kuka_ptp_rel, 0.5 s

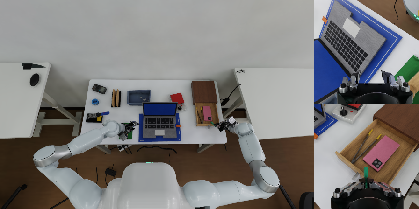R joints -14 11 -45 69 49 -14 -44, 466 -529 79, 38 31 -87, 63 -78 0, 6. L joints 0 -36 61 -107 23 1 40, 460 84 97, 31 -43 -85, -50 68 -53, 49. Camera 77 -47 1375, 40 -2 -91, -3 -100 2

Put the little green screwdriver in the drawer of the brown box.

R: PTP_REL {A1 -0.38, A2 7.03, A3 5.71, A4 -0.31, A5 21.39, A6 -18.70, A7 28.84}
R: GRIP(0.0)
L: GRIP(49.9)
